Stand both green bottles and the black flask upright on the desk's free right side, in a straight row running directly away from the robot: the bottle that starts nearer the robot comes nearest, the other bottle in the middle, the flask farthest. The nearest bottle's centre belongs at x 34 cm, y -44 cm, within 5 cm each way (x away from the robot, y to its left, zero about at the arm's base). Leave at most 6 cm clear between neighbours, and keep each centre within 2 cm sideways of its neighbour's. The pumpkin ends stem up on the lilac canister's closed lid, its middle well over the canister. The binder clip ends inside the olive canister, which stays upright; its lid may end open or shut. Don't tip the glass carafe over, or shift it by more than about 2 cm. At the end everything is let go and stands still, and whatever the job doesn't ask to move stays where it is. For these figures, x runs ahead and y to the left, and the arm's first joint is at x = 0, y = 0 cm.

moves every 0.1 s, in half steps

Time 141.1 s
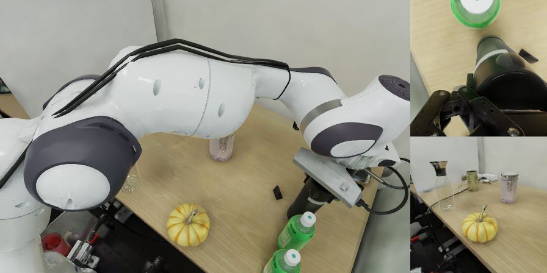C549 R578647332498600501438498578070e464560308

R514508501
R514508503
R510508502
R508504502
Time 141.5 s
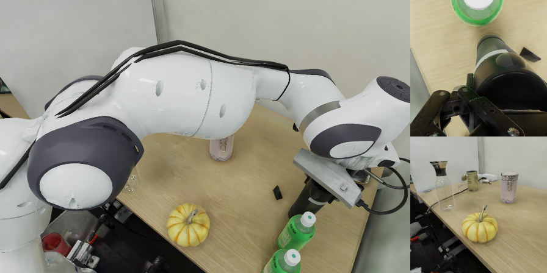C549 R579649333499600501438499578070e464560308

R506500499
R506496499
R504494499
R502496498
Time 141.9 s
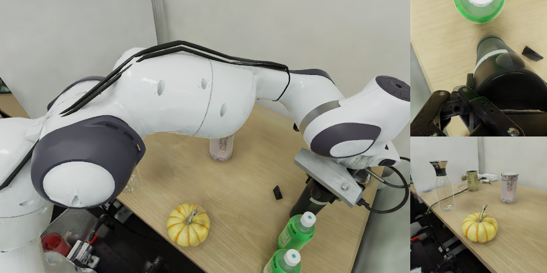C549 R580649333500600500438500578070e464561309

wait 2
R496502499
R496502499
R496500499
R496500499
hold
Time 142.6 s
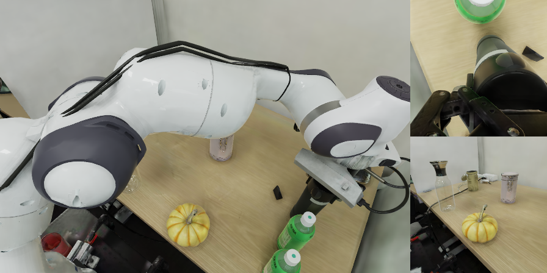C549 R580649333499600500438500578070e465561309

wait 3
R502504502
R503512505
R505516505
R506520508
R506516508
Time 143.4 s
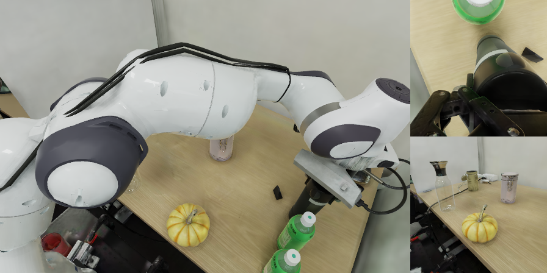C549 R580650333498600500438499578070e465561309

R507512506
R507506506500500498519
R505502505500500498519
R505502505500500498519
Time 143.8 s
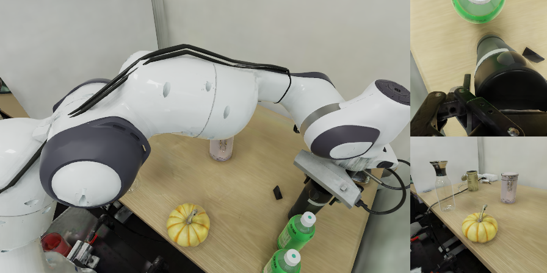C549 R580651333498600500438499578082e465562310

R505502503500500498513
R502506502
R500510500
R500510500
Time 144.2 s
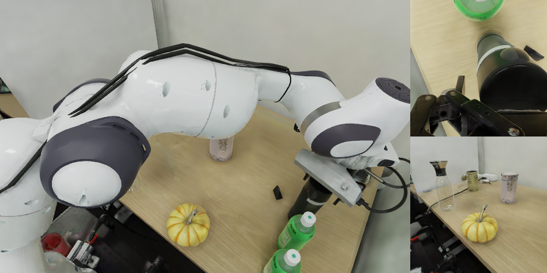C549 R581650334499600500438499578089e466562310

R500508500
R500506500
hold
hold
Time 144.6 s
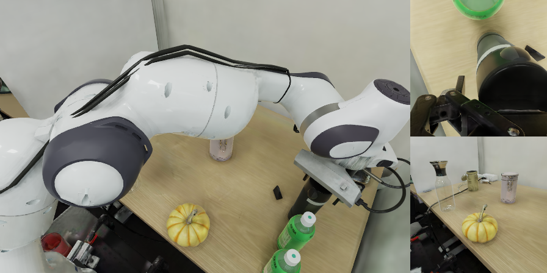C549 R581651334499600500438500578089e466562310

R498484498
R498466498
R498434498
R496402499
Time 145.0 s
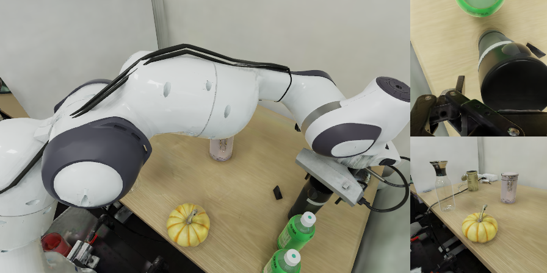C549 R582649334500600500438500578089e466562310

R490380508500508502500
R485370513500516502500
R477386546498532502500
R469408573495544503500
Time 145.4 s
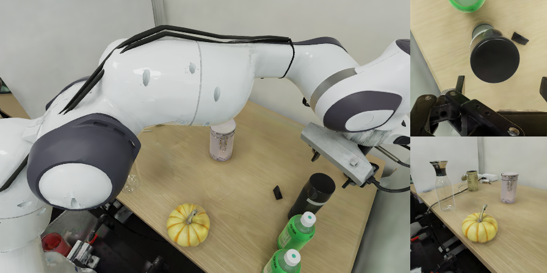C549 R581632339501600503446498584089e464560309

R458440605495558503460
R451462624493566505460
R449482626493572505460
R451492616493576505468
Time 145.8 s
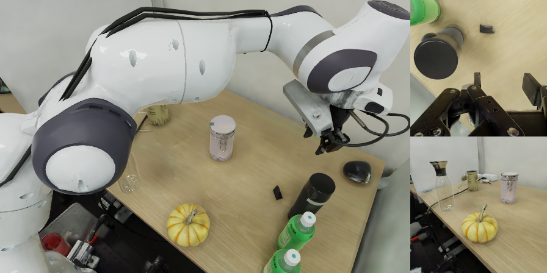C549 R574626358500600504478496597051e461560314

R456502603491576502484
R458508595493576503491
R457512589493576503500
R455514588494578501500
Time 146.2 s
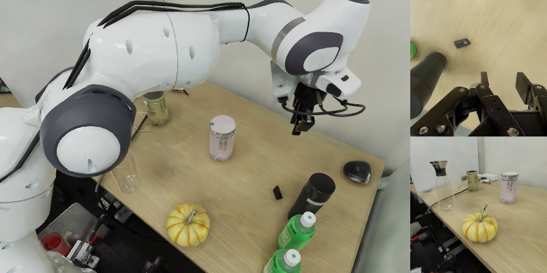C549 R568628372499600502513498599039e459561319

R455516588496578501500
R457520589496578499500
R458524587496578499500
R460528585496578499500
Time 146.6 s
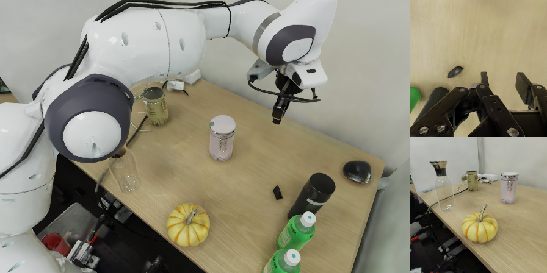C549 R560631386499600502551499586039e456563325

R458532585496576499500
R458534585497576497500
R456538584497576497500
R454542584497578497500
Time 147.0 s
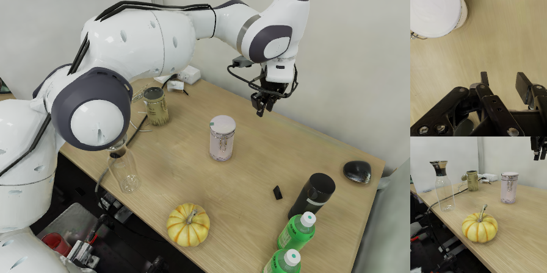C549 R552637399498600501581500559039e453565330

R451550581493576494500
R450556577487576493500
R446566576483576492500
R444574575479574493500
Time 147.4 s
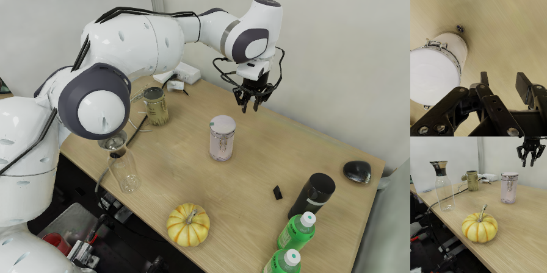C549 R542648413499600497598501518039e449571338

R443584569477570495500
R441594561474568498500
R447598545473558500500
R453598535473550500500
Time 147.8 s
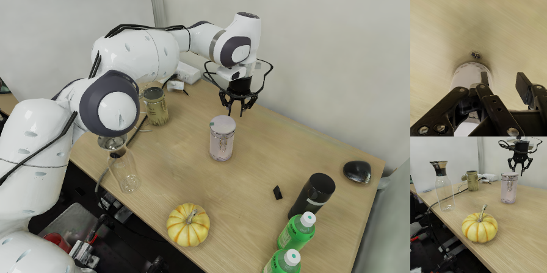C549 R532663421496599487599502483039e449582347

R463590518475530501500
R467582509477516501500
R476570499479506501500
R479560491481502502500
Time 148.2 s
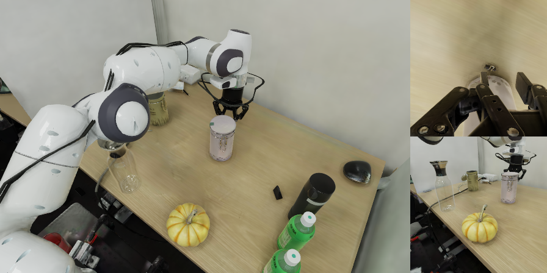C549 R527678423493597478596501473039e450594351

R484546488485502501500
R489536485487500501500
R491522484489500502500
R493512486490500500500
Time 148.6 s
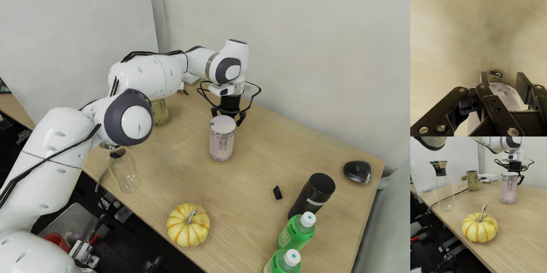C549 R525685421492596474596501473039e451598352

R494500490492500500500
R495494493494500499500
R497490495
R497488495e495510505
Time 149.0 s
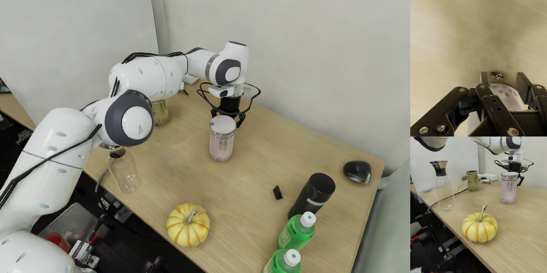C549 R525686420491596473596501473039e451599352

R497488495
R497488495
R495492497
R494496501
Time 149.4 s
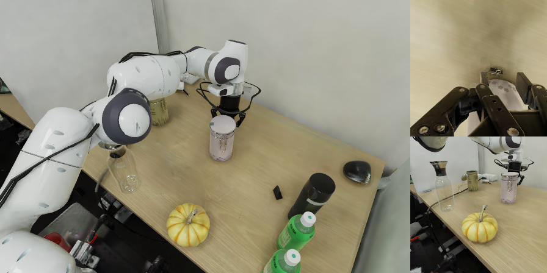C549 R525685420492595471596500472039e450599353

hold
hold
R504502499
R504500499
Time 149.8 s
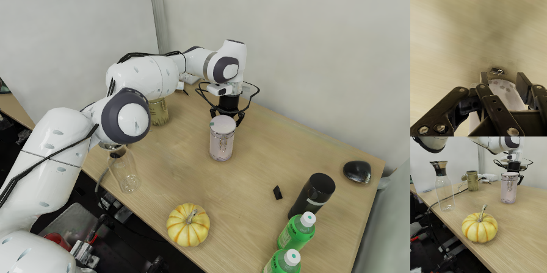C549 R524685420493595470596499473039e450600353

hold
hold
hold
hold
hold
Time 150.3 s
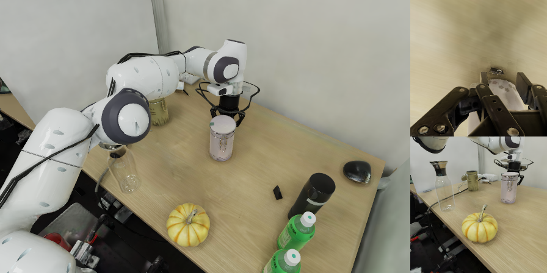C549 R524685420493595470596499473039e450600353

hold
hold
hold
hold
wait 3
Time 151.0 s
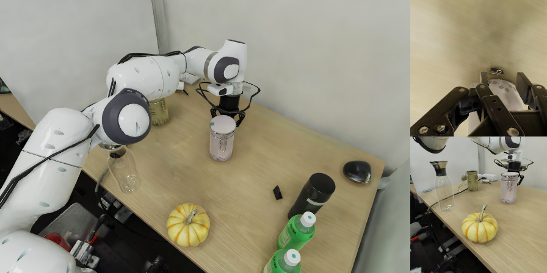C549 R525685420492595471596500473039e450600353

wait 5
R499504496
R498510491
R498510491
R496514489
R497518487
R496516489
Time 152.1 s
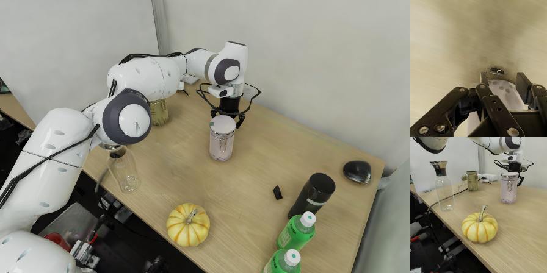C549 R525686419491595470596500473039e450600353

R494516488
R492516488
R492512490
R491510488
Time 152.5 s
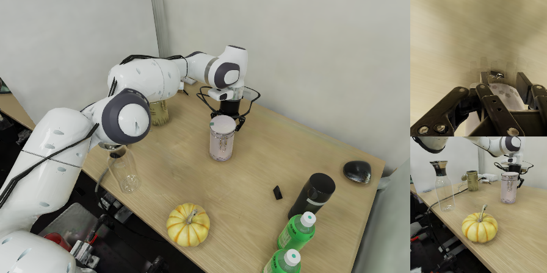C549 R525689418492595470596500473039e449600354

R491510488
R491506488e472480508
R491506488e472480508
R493508486
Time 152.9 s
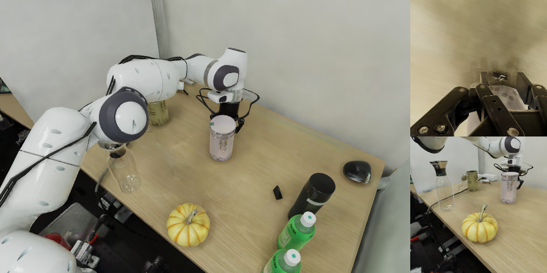C549 R524691417491595470596501473039e448600354

R494506488
R496508489
R496508489
R498506489
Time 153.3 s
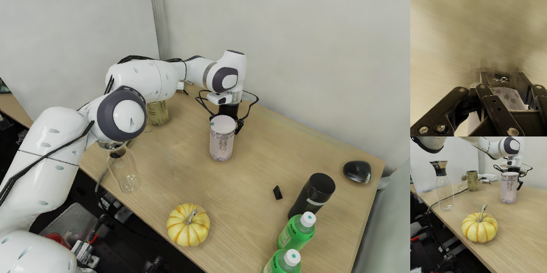C549 R523693416491595470596501473039e447599354

R498506491
R498504491
R497504493
R500500500500500500500
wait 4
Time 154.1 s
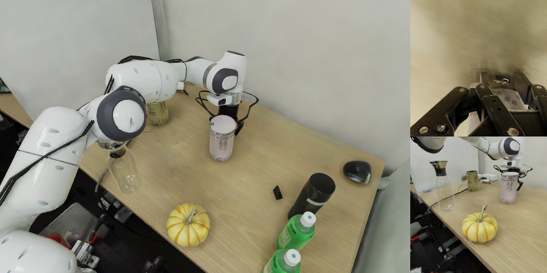C549 R523693416491595470596501473039e447599355

hold
hold
hold
hold
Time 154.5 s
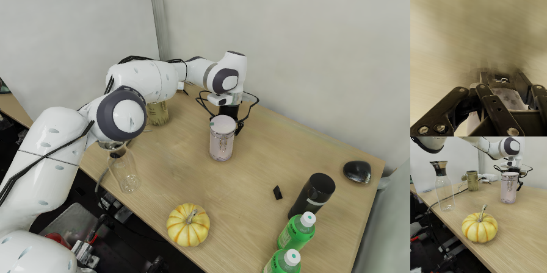C549 R524693416490595470596501472039e447599355

hold
hold
hold
hold
